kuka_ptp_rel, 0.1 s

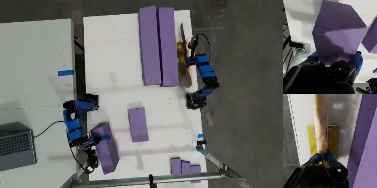R joints 86 18 1 68 91, 238 -281 36, 6 1 -100, -9 100 0, 2. L joints 68 -12 3 79 88, -206 233 132, -32 -14 -94, 28 -96 5, 61. Camera 5 4 717, 7 0 -100, -1 -100 0

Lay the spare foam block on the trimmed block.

R: GRIP(0.0)
L: PTP_REL {A1 -0.35, A2 -0.41, A3 -0.50, A4 1.13, A5 -0.42}
L: GRIP(38.4)
